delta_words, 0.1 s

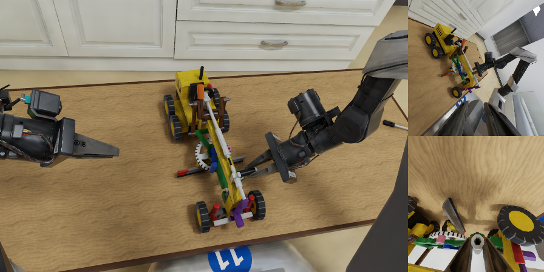R 180 623 355, -72 68 -12, 29 14 -95, 15. L -95 430 261, 87 47 17, 50 -82 -28, 25. Camera 992, 10 81 57, 99 -12 0

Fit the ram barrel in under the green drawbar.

R right 0 tipaway 0 close 15 L open 1
